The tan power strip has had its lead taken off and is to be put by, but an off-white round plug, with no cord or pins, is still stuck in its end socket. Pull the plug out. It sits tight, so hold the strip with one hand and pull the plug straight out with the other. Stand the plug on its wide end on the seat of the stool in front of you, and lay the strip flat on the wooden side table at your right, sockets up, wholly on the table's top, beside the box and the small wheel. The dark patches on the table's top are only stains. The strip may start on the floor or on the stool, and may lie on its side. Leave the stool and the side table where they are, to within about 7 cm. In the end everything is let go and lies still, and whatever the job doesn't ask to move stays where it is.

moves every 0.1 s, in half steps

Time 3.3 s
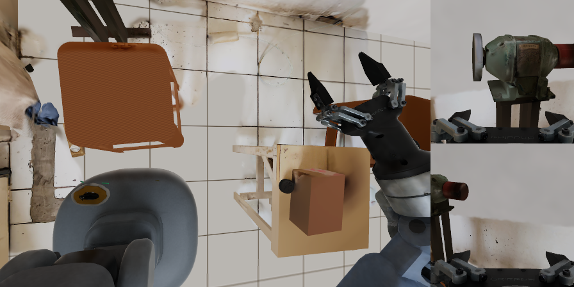C602 R560561285462526589592500539104e557570137 L399566314514528595599501485104e335573175

R473514502497490495500 L492526486495498499500
R449526504495478491500 L485550474488496500500
R437534504494474490500 L481562467486494499500e467462479
R442536503491476489500e545456511 L481560467486494499500e459452484
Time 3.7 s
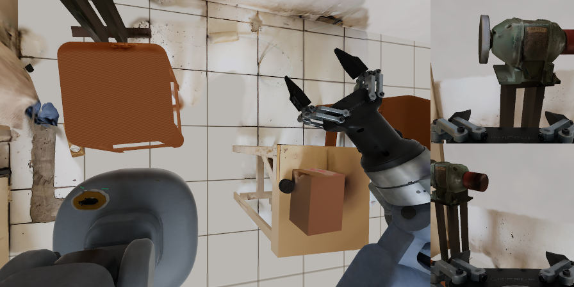C602 R551565285453530583586496550104e561567139 L396573310512534593599498488104e333571171

R437536504491474489495e548452516 L484564468485496502500
R439536503491474489495 L486564467484496500500
R439538503491474489494 L485564465486496499495e477468483
R441532506493474488500 L481560467487496501495e472462488
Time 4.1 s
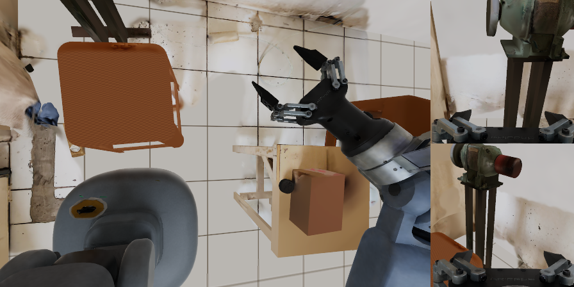C602 R537573286440540569573493568098e571558145 L392587303508544589600497492101e328564167

R441532506494474490500 L483564466485496502495
R440532504494476490500 L481566467486494499500
R440534504493476488495 L481566467486494499500
R440532504493474488495 L480566465484494500500e486476492
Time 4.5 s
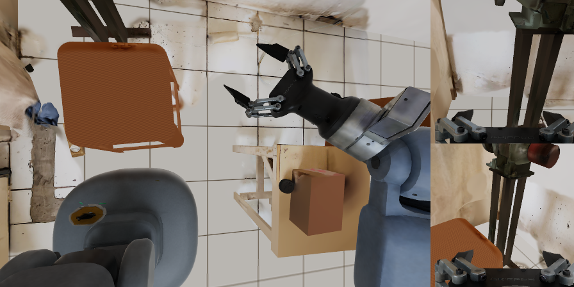C602 R524580287432548555559491580095e578551155 L389600296505553584600496496098e326561164

R441530506494474490495 L481564467486494499500e485476497
R440532504494474490500 L482566469487496501500
R440532504493474488500 L483568466484496500500
R441530506493476488500 L483568466486494499500
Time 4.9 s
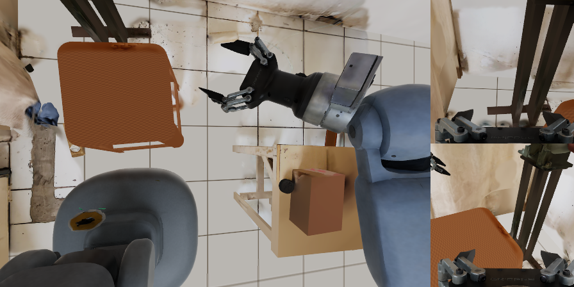C602 R511587287427556539542491590092e584544169 L385612290502561579600496500098e325558162

R444528507494476490495 L484566468487494501495
R441530506494474490495 L486570467486496499495
R441526511494474490494 L488568468486496499495
R439524510494476490500 L487568469488494500500
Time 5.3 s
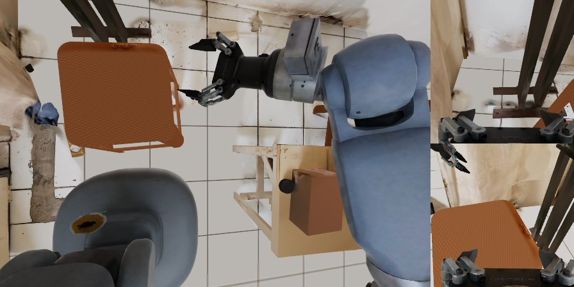C602 R499593287427564522523493597086e581549185 L382625284500568573600496504092e325559160

R440526512495476491500 L490568467488496500500
R438526508495474491500 L490570467488496500500
R440528509494476490500 L489568469488496500500
R440526509494476490500e468504585 L491570468487496498500
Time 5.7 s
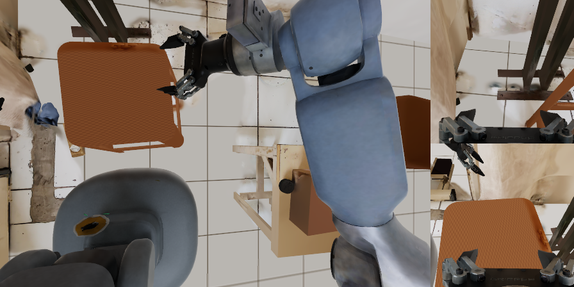C602 R486600288429570506504496600085e574556201 L380638278498573568600496507092e327561158

R440528509492476491494e468494585 L491570468488496500500
R443530510493476488494 L493570467488496500500
R467518507496486493500 L494570469490496499500
R491502505 L493568472490496499500
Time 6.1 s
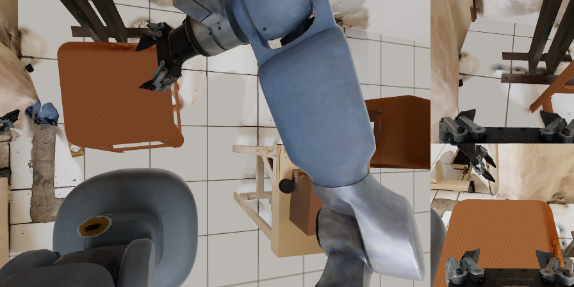C602 R476604289433574494491500600079e568557214 L379650273497577563599496510092e329564157

R505500504e516470507 L494570469488496500500
Re518464508 L495568471491496501500
R506502503 L496568472491496501500
L497570471491496501500
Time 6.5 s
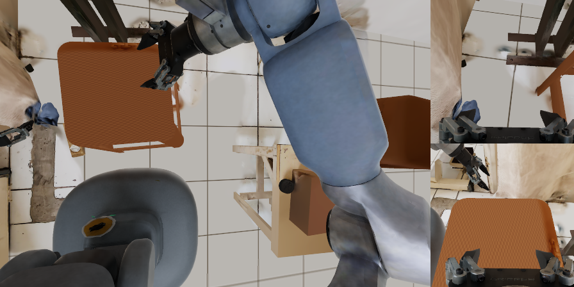C602 R477604289434575494491500600079e570553214 L378664267495582557599497513092e333567156

L497568474491498501495
Re514472504 L497568471490498499495
Re515468505 L495566475493496500500
R505500501 L498568476493496500500
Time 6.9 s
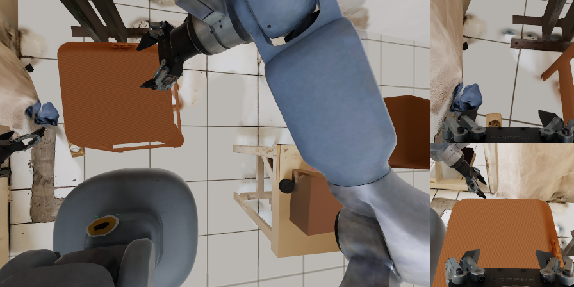C602 R477604289433574494491500600079e571550215 L377679261494585552599497515087e337572156

L498570473491498501500
L497568474491498501500
L497568474493496500500
Re510474506 L498568476493496500500
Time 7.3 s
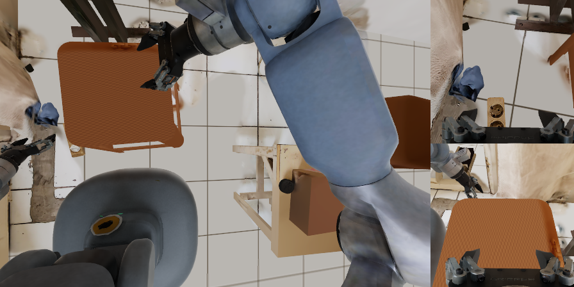C602 R477604289433574494491501600079e572549215 L377693256494588547598498518087e341577157

Re510474506 L498568473491498501500
L497566474492498502500
L497568474494496501500
L498568473493496500500
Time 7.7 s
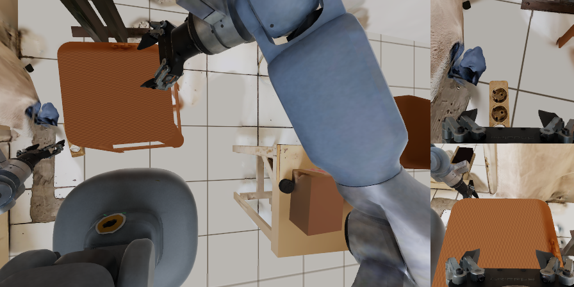C602 R477604289433574494491500600079e573546216 L377706251493590542598499520087e347581159

L497568474491498501500
Re507480505 L496568477491498501500
Re507480505 L498540485
L496534486
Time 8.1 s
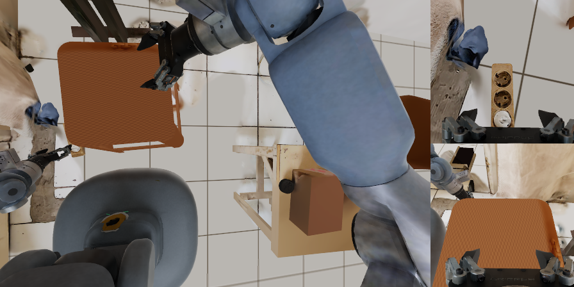C602 R477604289433574494491500600079e573544216 L376717247492592538598499521087e351585161

L499540487497498499500
L501544481494498501500
L498524492
L500518496497500499495
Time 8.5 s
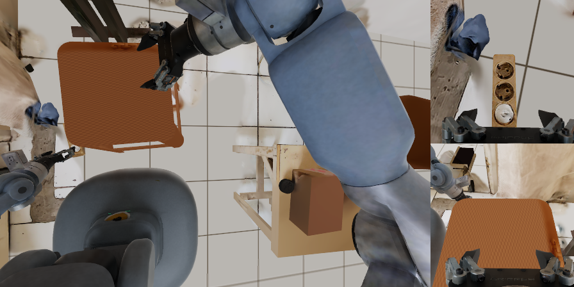C602 R477604289433574494491501600079e573544216 L376723244492593535598500522087e354587163

Re505484504 L499520494497498499495
Re505484504 L500520493
L503518494
L501516495
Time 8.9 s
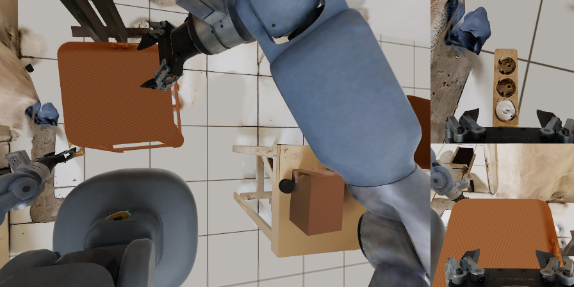C602 R477604289433574494491500600079e574542217 L376727243492594534597500523083e356589164

L500514496498500501500
L500514496
L501514497
L502510496
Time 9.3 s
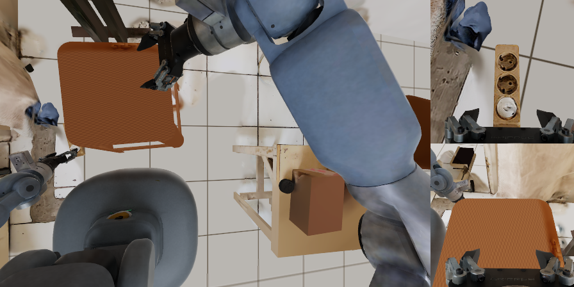C602 R477604289433574494491501600079e574542217 L376730242491594534597501523083e358590165

hold
hold
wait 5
L498524508
L496548516499498498500
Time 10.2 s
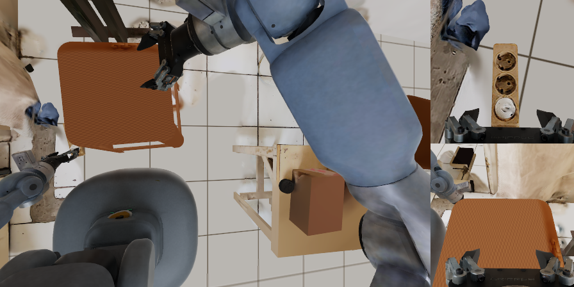C602 R477604289433574494491500600079e574542217 L377733243492594534597500523083e360591167

L492558518
L487552517
L487538510
L488530507
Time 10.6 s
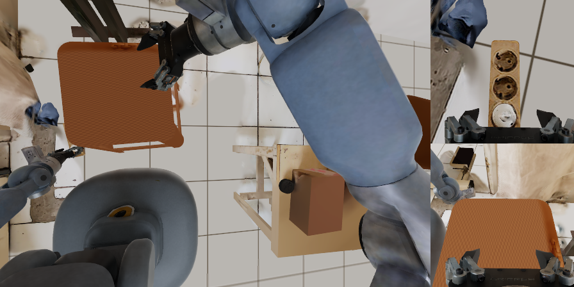C602 R477604289433574494491500600079e574542217 L376742247492594534597499524083e368595176

L491526505
L494524506
L493518504
L492514502
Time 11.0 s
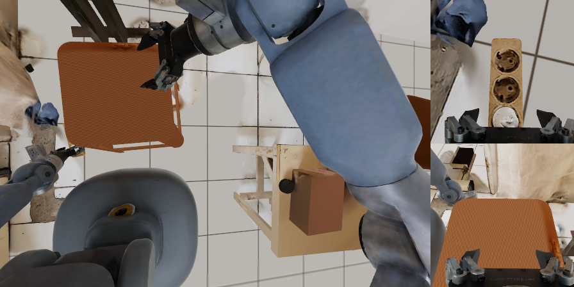C602 R477604289433574494491500600079e574542217 L376746248492594533597500524083e372596181

L495514503
L497514502
L496514505
L495512503
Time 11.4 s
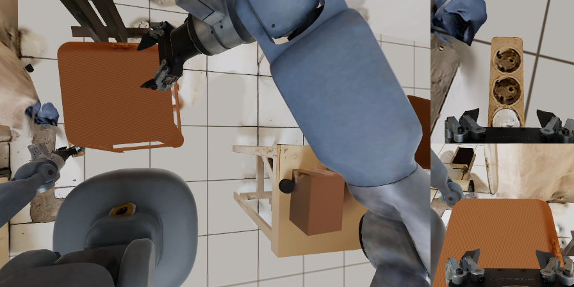C602 R477604289433574494491500600079e574542217 L375749249492594533597500524083e376597185

L496506500498500501460
L496502498498500501460
L496502498498500501460
L499502498500500500460
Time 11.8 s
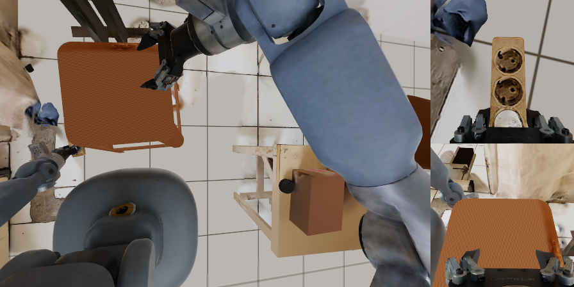C602 R477604289433574494491500600079e574542217 L375750249492594533597500524050e377597186

L499502498500500500460
L500502496500500500460
L500502496500500500460
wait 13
L499472498
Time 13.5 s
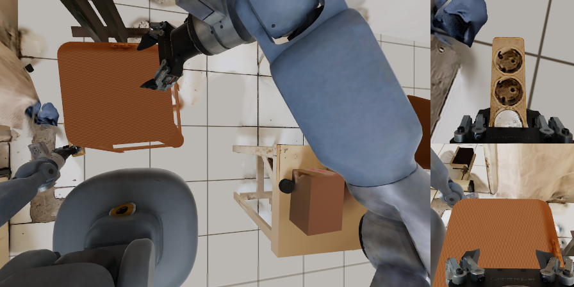C602 R477604289433574494491500600079e574542217 L375749249491594533597501524050e376597185

L499442498
L505426509
L516424516
L520424519502504496490
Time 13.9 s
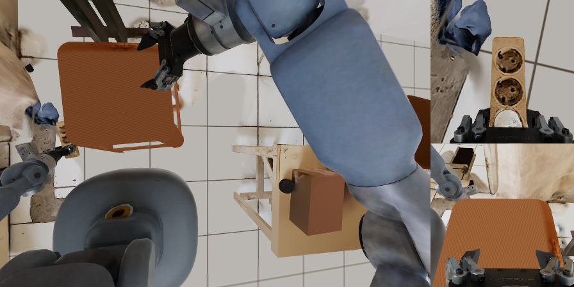C602 R477604289433574494491500600079e574542217 L374736249491594532597501523050e363593173

L513424518502506499490
L509424520502506499490
L514426520503506498490
L511424519503504498490
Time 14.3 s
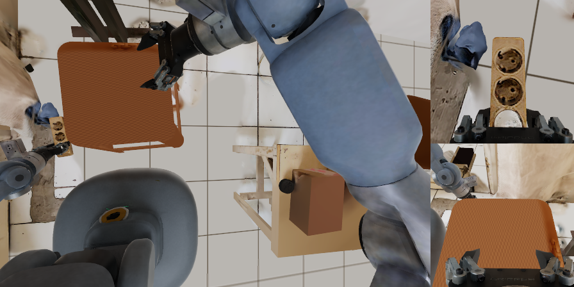C602 R477604289433574494491500600079e574542217 L376721251492594533598501519050e354588168

L509426516501504497490
L508424518502506499490
L507424521504506500490
L511424519503506498490
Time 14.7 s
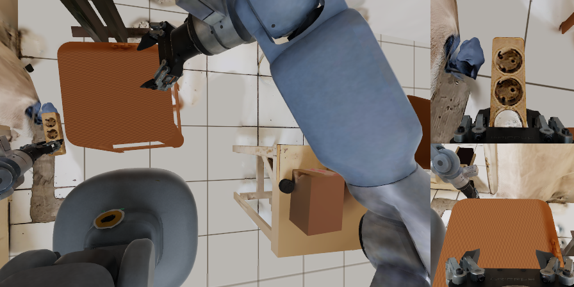C602 R477604289433574494491500600079e574542217 L377709253494594533599501515050e348583165

L509424516502506499490
L507424519502506499490
L508424518e458464511
L507424519502506499490e453460518
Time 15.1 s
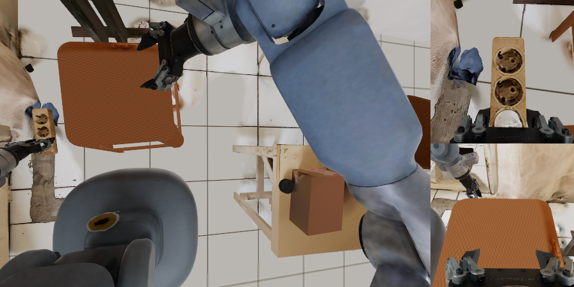C602 R477604289433574494491500600079e574542217 L378693255495594532599501511050e340577164

L509422520503510501490
L514424520503508498490
L511424519503508498490
L506424518502510499490e454452529
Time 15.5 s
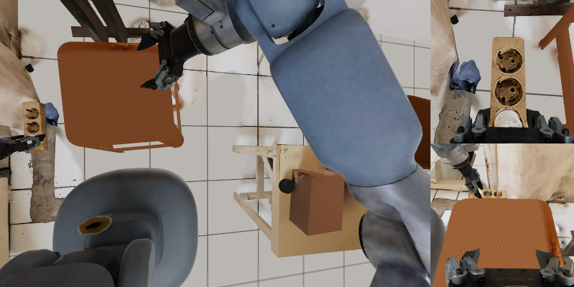C602 R477604289433574494491500600079e574542217 L379679257498594533600500505050e333570166

L508422518502510499490e450446538
L508422523503512501490
L517424518502514499490
L513424515503514501490e464446530
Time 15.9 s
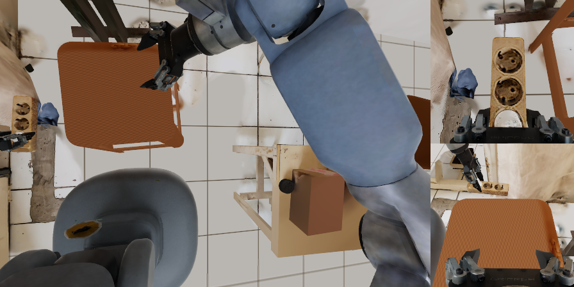C602 R477604289433574494491500600079e574542217 L381667259501595532600500498050e326562171

L508420523504514500490e461438536
L511422519504516500490
L513424515502518499490
L513424515502518499490e473442529
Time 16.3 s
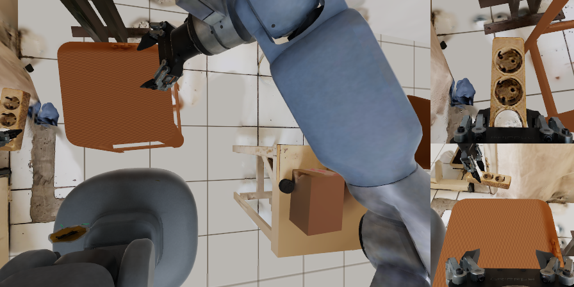C602 R477604289433574494491500600079e574542217 L383650261505595532599500485050e319550176

L509420525504518500490e473436534
L514424520503520501490
L518426515502520499490
L523426519502522499490
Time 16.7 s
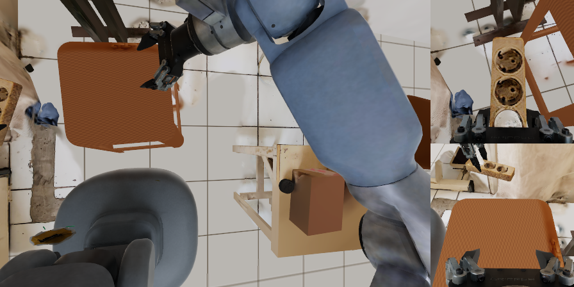C602 R477604289433574494491500600079e574542217 L386636264510594531596500471050e315538182

L524426521503524501490
L529430522503528501490
L536434526503530501490
L545440527503534501490e507404577
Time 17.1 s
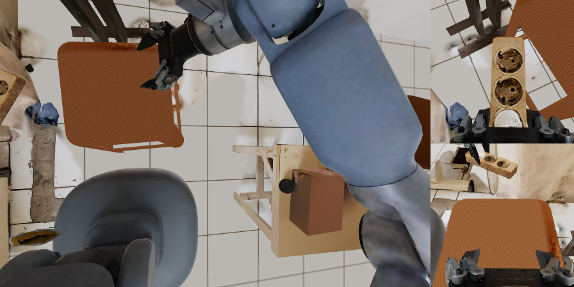C602 R477604289433574494491500600079e574542217 L392626266516594529589499455050e314522194

L553438532504540502490e517400585
L562448536504542502490e526406593
L561458539504542502490e534418591
L556476537504536502490
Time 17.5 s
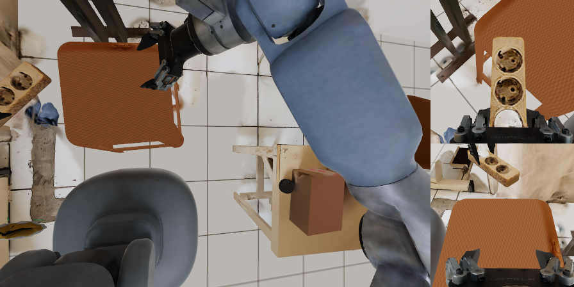C602 R477604289433574494491500600079e574542217 L406618271524594524573499431050e319508211

L557492532503530501490
L563500526503530501490
L566502527503530501490e555464579
L570502525502530499490e563456581
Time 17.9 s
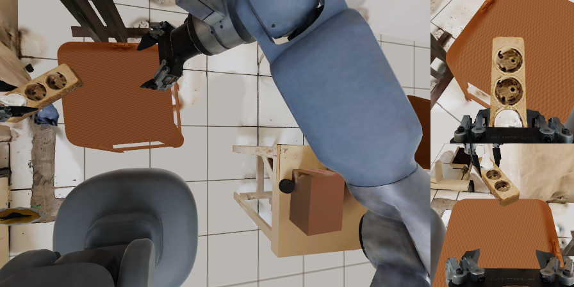C602 R477604289433574494491500600079e574542217 L420618275529594518555500417050e328503226

L560502528501530502490
L560504528501528502490
L565504529502528499490
L571504526502530499490e580466563
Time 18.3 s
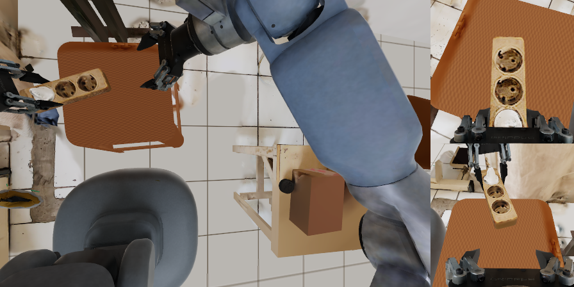C602 R477604289433574494491500600079e574542217 L433620279532594511535500406050e341498239

L569504527502530499490e589458562
L563504529503530501490
L556506530503526501490
L539502519502514499490
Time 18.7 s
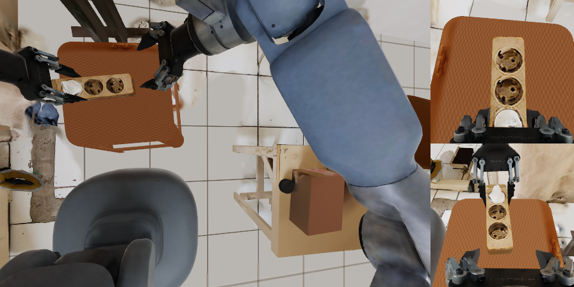C602 R477604289433574494491500600079e574542217 L444621283533594506517500401050e355494249

L534508515502510499490e552484523
L536516511500510500490e559484526
L532516512500510500490
L519510512
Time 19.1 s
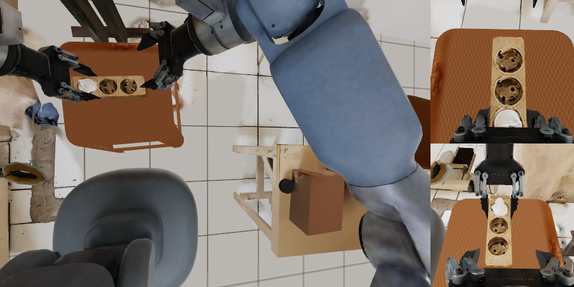C602 R477604289433574494491500600079e574542217 L451624285534594503509500400050e365492254

L513512506
L513514502e526498508
L514514501e526496508
L509510504
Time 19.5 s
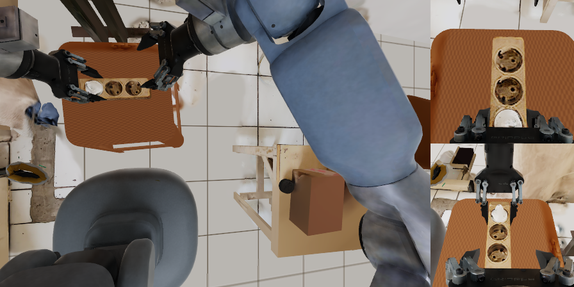C602 R477604289433574494491500600079e574542217 L453627285534594503509500400050e369493256

L508510507
L511512503
L513510502
L510504501
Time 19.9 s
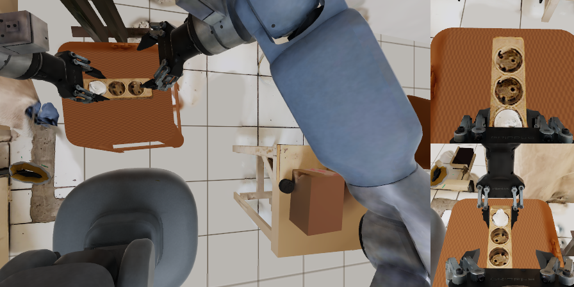C602 R477604289433574494491500600079e574542217 L454630285533594503509500400050e371495257

L507500500
L505498501
L505496501
L505496501
L505496501
L505498501
L504498502
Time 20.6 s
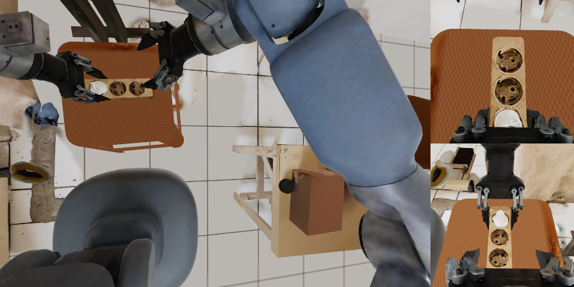C602 R477604289433574494491500600079e574542217 L455629285534594503509500400050e371495257

hold
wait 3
L500504500
L500508500
L500510500
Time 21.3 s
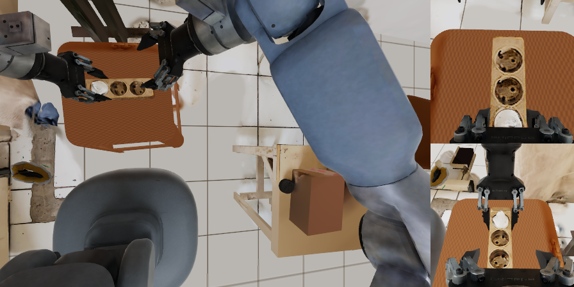C602 R477604289433574494491500600079e574542217 L455630286534594503509500400050e371495257

L500510500
L498506501501502502516
L497504499501502502516
L496502500500500500513
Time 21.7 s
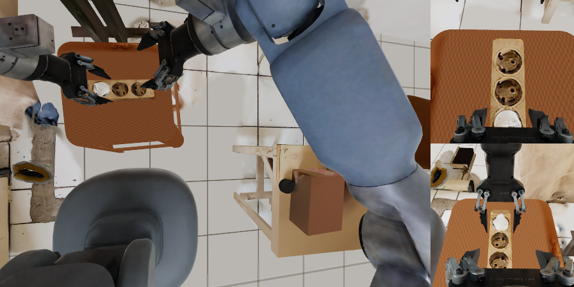C602 R477604289433574494491500600079e574542217 L456631286534594503509500400062e372496257

L496502500
L495504499
L495504499
L495504499
L495502499
L497502499
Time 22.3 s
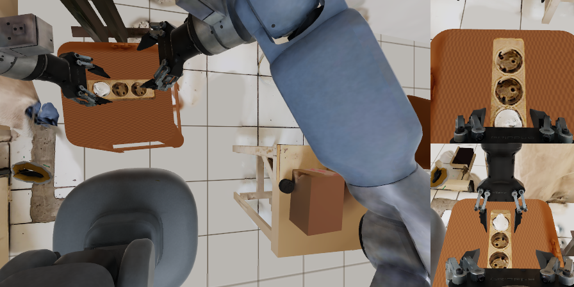C602 R477604289433574494491500600079e574542217 L456631286534594503509500400064e371496257

R478518494 L495494499502500487500
R457538490 L492484498502500476500
R445550481 L484484496501498469500
R448550482 L489482493501498469500
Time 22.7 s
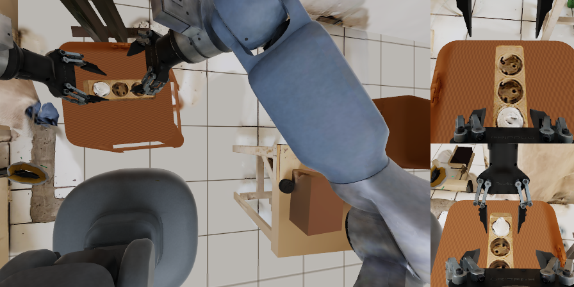C602 R469611288433574494491500600079e571546218 L454627286551586506509501400064e360498253

R453544483 L487486494500498472487
R459538484 L493488492500500477487
R468530488 L493492495501498481491
R482518492 L495494496500498488500e473518485
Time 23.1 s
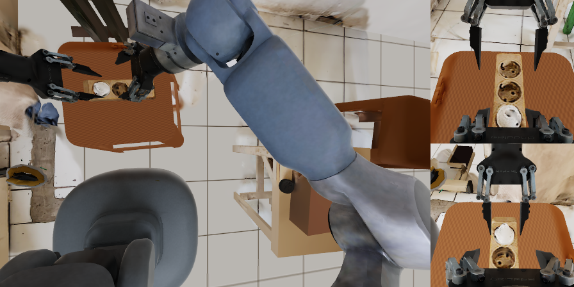C602 R462617286433574494491500600079e568550220 L452625286563577507510501401052e351502248

R487516494 L497500495498500497495
R484518496 L505496497499502498495
R483518494 L505496501
R488516495 L504498502
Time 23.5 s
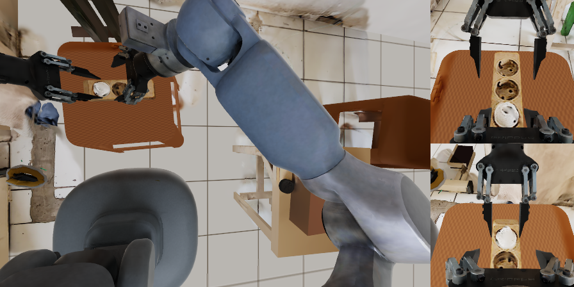C602 R459620285433574494491500600079e567551220 L452625285564577506510500400047e350503248

R492514498 L504498502
R489514497
R489514497
R491514496
